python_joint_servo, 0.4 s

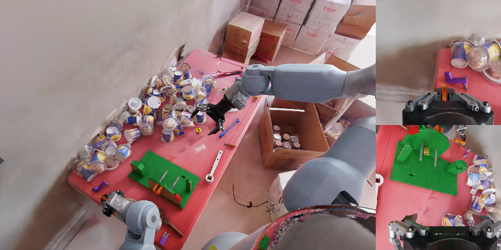R joints -30 -22 -16 108 25 25 -36, 409 -393 198, 46 45 -77, 82 12 56, 104. L joints 24 -74 28 -100 -74 21 -79, 587 25 58, 80 8 -60, 12 -99 4, 9. Camera 149 61 906, 34 -50 -80, -82 -57 0
right.servo_j([-0.531, -0.381, -0.288, 1.877, 0.444, 0.436, -0.633])
right.gripper.move(0.104)
left.servo_j([0.421, -1.287, 0.490, -1.740, -1.287, 0.373, -1.375])
left.gripper.move(0.009)

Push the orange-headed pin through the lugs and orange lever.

left.servo_j([0.432, -0.830, 0.559, -2.018, -1.140, 0.359, -0.777])
left.gripper.move(0.000)
